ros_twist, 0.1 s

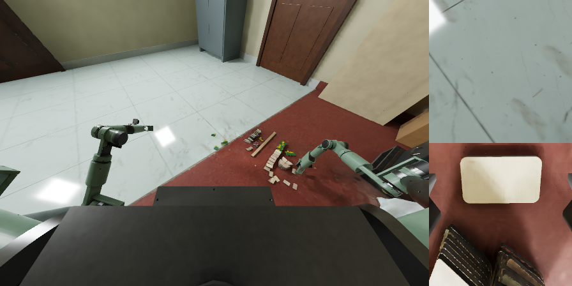R 530 -672 42, -1 0 -100, -87 49 1, 59. L 675 456 366, 74 1 -67, -2 -100 -3, 75. Base. Camera 104 2 941, 61 0 -79, 0 -100 1

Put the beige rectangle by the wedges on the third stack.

right_twist: {linear: {x: 0.011, y: 0.001, z: -0.018}, angular: {x: 0.00, y: 0.00, z: 0.00}}
right_gripper: {position: 0.060}
left_twist: {linear: {x: 0.000, y: 0.000, z: 0.000}, angular: {x: 0.00, y: 0.00, z: 0.00}}
left_gripper: {position: 0.075}
cmd_vel: {linear: {x: 0.000, y: 0.000}, angular: {z: 0.00}}
